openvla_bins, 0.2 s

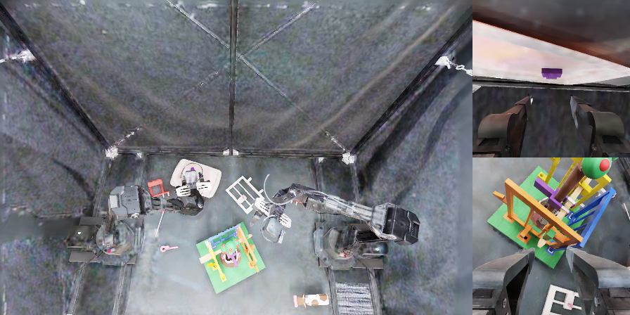R 77 257 1022, -52 67 53, -82 -56 -9, 34. L -202 83 1285, -18 -57 80, -98 18 -10, 51. Camera 1249, 3 -44 -90

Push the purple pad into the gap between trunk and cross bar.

128 128 128 128 128 128 136 127 129 132 128 128 128 201
